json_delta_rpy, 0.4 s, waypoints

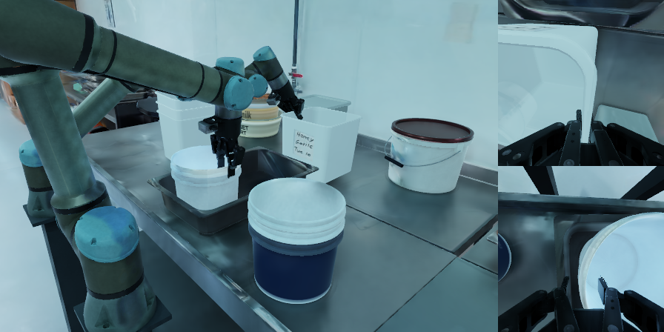R 407 -148 191, 0 10 -100, 0 100 10, 48. L 912 34 230, 53 -15 -83, -7 97 -22, 10. Camera -170 -956 611, 59 71 -38, 77 -64 0

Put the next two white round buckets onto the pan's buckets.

{"right": {"position": {"x": 1.8, "y": -92.2, "z": 80.0}, "rotation": {"roll": 0.3, "pitch": -0.1, "yaw": -0.2}, "grip": 0.55}, "left": {"position": {"x": -57.7, "y": 8.6, "z": 110.0}, "rotation": {"roll": 0.3, "pitch": -0.7, "yaw": 0.4}, "grip": 0.00}}
